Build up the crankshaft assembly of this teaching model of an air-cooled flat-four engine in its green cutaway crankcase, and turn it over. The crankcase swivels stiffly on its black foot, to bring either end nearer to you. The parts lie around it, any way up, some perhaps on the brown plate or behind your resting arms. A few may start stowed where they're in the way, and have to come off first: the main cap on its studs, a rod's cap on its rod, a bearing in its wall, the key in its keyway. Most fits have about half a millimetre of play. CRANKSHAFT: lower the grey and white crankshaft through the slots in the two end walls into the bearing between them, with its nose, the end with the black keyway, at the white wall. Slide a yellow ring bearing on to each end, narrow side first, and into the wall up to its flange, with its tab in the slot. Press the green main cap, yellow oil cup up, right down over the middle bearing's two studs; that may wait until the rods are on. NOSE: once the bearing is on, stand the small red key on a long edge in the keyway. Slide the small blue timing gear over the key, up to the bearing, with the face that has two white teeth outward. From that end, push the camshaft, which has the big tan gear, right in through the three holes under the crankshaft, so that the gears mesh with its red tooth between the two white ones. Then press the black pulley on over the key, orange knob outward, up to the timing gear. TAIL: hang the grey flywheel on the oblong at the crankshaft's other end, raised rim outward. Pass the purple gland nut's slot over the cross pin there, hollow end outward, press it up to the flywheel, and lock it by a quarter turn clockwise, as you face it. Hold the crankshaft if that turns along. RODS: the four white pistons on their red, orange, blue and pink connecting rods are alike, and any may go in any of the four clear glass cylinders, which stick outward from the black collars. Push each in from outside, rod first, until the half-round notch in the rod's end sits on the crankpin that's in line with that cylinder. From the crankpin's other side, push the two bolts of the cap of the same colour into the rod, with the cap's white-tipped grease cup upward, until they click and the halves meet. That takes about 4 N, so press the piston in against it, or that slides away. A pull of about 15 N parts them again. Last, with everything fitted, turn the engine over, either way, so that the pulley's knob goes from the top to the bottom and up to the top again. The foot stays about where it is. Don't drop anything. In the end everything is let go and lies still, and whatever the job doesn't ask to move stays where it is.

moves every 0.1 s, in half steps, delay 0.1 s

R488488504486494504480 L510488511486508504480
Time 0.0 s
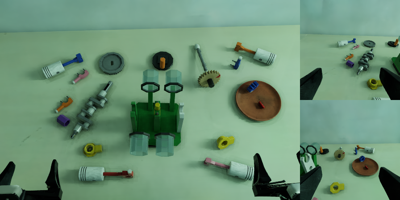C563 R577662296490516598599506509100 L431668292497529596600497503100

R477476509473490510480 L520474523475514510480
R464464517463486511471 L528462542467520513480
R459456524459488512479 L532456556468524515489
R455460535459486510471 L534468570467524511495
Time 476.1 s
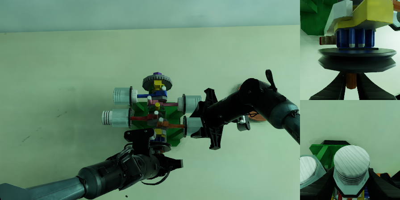C563 R532686321451587500500500400048 L508695297534590526594465498018

L462508500497496505490
L465506499497496505490
L469500498
L470496500496496501490
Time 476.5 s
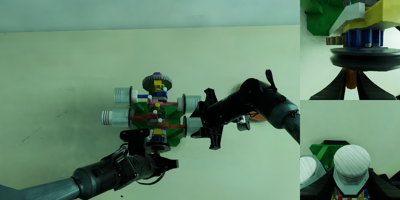C563 R532686321451587500500500400048 L506695297534590526594465498018

L472492502
L476490501
L478486503500496500490
L480482505
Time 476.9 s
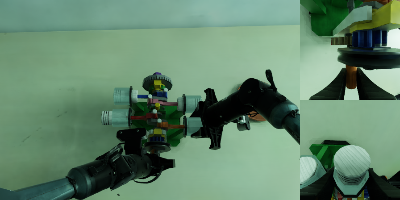C563 R532686321451587500500500400048 L504694297534590526594465498018

L482478505500496498490
L484478504
L486474504501498496490
L489472506501496494490
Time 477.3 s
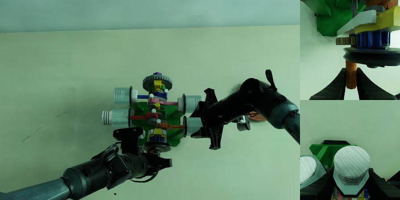C563 R532686321451587500500500400048 L501693298533591526594466498018

L493468505501496494490
L495468507503496493490
L499466506503496493490
L501464508503498492490
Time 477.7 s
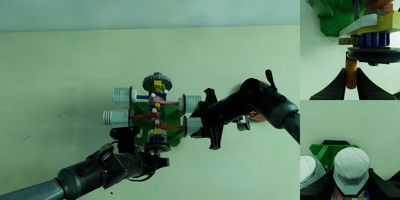C563 R532686321451587500500500400048 L500691298533591526594466498018

L503462508503498492490
L505460507505498491490
L509458507505498491490
L511456508505498491490
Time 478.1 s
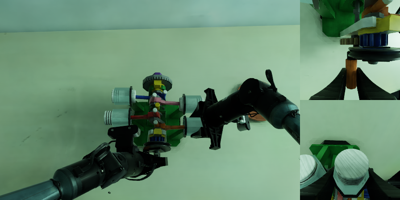C563 R532686321451587500500500400048 L499689297533591526594466498018

L513454508505498491490
L513454508505498489490
L517452508506500489490
L520450509506500489490
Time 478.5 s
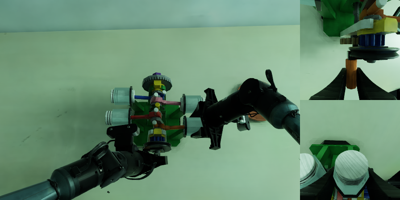C563 R532686321451587500500500400048 L499687297533591525594466499018

L522450509506500489490
L523450509506500489490
L526448510506500487490
L530448510508500487490
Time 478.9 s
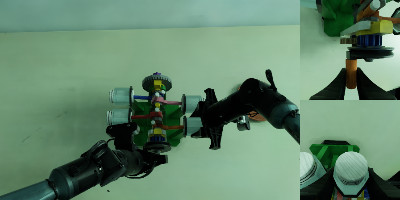C563 R532686321451587500500500400048 L499685297532591525594467500018

L532448510508502487490
L534448509508502487490
L539448506510504486490
L543448506510504486490
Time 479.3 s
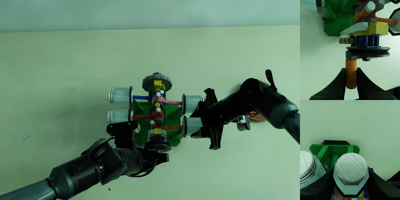C563 R532686321451587500500500400048 L499684297531592524595468502018

L547450505510504484490
L549450505508504485490
L551456505508506485490
L555460504508506487490
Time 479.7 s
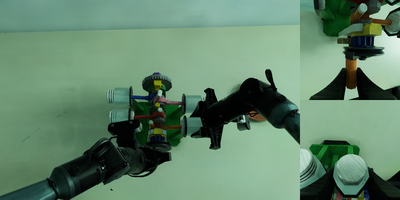C563 R532686321451587500500500400048 L500681297530592524595468502018

L557466502508506487490
L557470502508506487490
L557476502506506487490
L559484500506506487490
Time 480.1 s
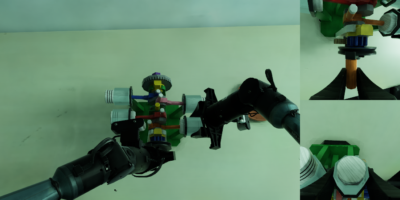C563 R532686321451587500500500400048 L502679297530592525595469502018

L500500500500500500490
L500500500500500500490
hold
hold
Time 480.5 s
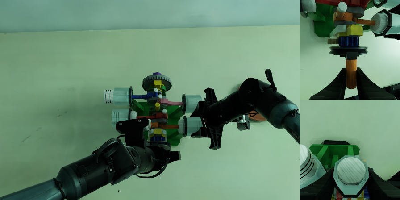C563 R532686321451587500500500400048 L505678297532591526594467501018

hold
L506500497500502498490
L512498498
L516496500501502494490
L520494501501504494490
L525492503503504492490
L529490502503504490490
L531490504505504489490
L533494501503504492490
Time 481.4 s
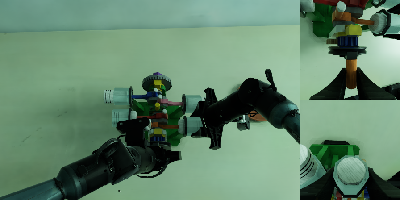C563 R532686321451587500500500400048 L506678297533591526594466501018

L535500501501504494490
L530502500501504496490
L516502502
L504502501500500500490
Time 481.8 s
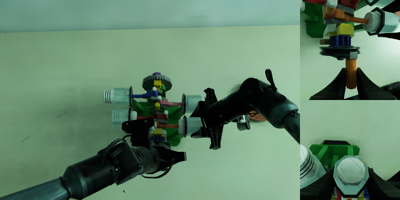C563 R532686321451587500500500400048 L509679297535590526593464499018

L494502503
L494502503
L496502501
hold
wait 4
